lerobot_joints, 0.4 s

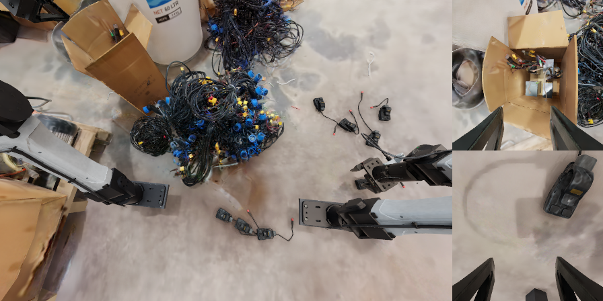R joints -49 109 34 -16 0 8, 145 -488 91, -2 3 -100, -83 -55 -1, 63. L joints 25 116 133 -80 18 65, 435 472 465, 52 -10 -85, -61 -74 -29, 50. Camera 49 -2 738, 23 7 -97, 10 -99 -4
{"right_j1.pos": -48.9, "right_j2.pos": 109.3, "right_j3.pos": 33.8, "right_j4.pos": -16.4, "right_j5.pos": -0.3, "right_j6.pos": 7.6, "right_grip.pos": 64, "left_j1.pos": 25.2, "left_j2.pos": 115.6, "left_j3.pos": 133.0, "left_j4.pos": -80.5, "left_j5.pos": 18.4, "left_j6.pos": 64.8, "left_grip.pos": 50}

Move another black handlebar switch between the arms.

{"right_j1.pos": -57.1, "right_j2.pos": 114.5, "right_j3.pos": 39.1, "right_j4.pos": -15.9, "right_j5.pos": 0.3, "right_j6.pos": 8.9, "right_grip.pos": 64, "left_j1.pos": 25.2, "left_j2.pos": 115.6, "left_j3.pos": 133.0, "left_j4.pos": -80.5, "left_j5.pos": 18.4, "left_j6.pos": 64.8, "left_grip.pos": 51}
